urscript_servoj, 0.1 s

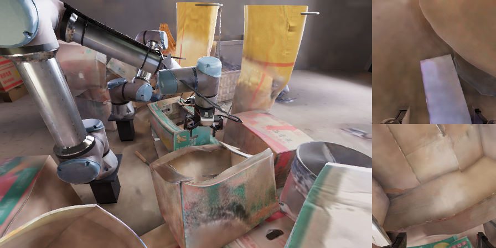R joints -81 -88 -120 -61 101 -75, 448 -260 361, 1 20 -98, -100 9 1, 88. L joints -21 -144 -136 25 94 167, 262 619 6, 3 25 -97, 99 -11 0, 78. Camera 328 -871 803, 7 85 -53, 100 -9 0
servoj([-1.4076, -1.5273, -2.0888, -1.0582, 1.7590, -1.3061]) # right
rq_move(0) # right
servoj([-0.3629, -2.5062, -2.3775, 0.4293, 1.6324, 2.9170]) # left
rq_move(27) # left

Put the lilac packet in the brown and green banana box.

servoj([-0.3383, -2.5010, -2.3896, 0.4227, 1.6135, 2.9645]) # left
rq_move(28) # left
